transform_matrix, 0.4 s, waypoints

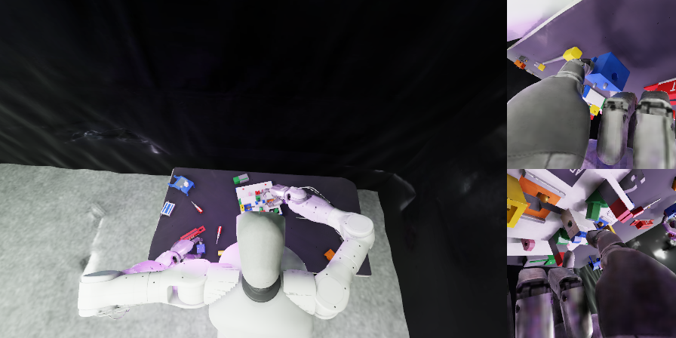R 479 -23 114, -13 48 -87, -96 -29 -2, 29, tips -40 -76 199, -36 -111 197, -18 -75 99, 1 -78 91, 19 -87 80. L 195 304 55, 12 -49 -86, 97 23 0, 38, tips -45 73 198, -45 122 199, -17 75 101, 3 76 93, 21 82 84. Camera -86 36 1324, 53 2 -85, 8 -100 2
right matrix: 0.265 -0.956 -0.129 0.479 -0.826 -0.294 0.481 -0.023 -0.498 -0.021 -0.867 0.114; gripper: 0.029; thumb: -0.040 -0.076 0.199; index: -0.036 -0.111 0.197; middle: -0.018 -0.075 0.099; ring: 0.001 -0.078 0.091; little: 0.019 -0.087 0.080
left matrix: -0.203 0.972 0.118 0.195 0.840 0.235 -0.490 0.304 -0.504 -0.001 -0.864 0.055; gripper: 0.038; thumb: -0.045 0.073 0.198; index: -0.045 0.122 0.199; middle: -0.017 0.075 0.101; ring: 0.003 0.076 0.093; little: 0.021 0.082 0.084

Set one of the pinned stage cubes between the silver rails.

right matrix: -0.158 -0.981 -0.109 0.469 -0.778 0.056 0.626 0.011 -0.608 0.184 -0.772 0.159; gripper: 0.032; index: -0.036 -0.110 0.197
left matrix: -0.328 0.928 0.178 0.342 0.766 0.372 -0.524 0.281 -0.553 -0.035 -0.833 0.111; gripper: 0.033
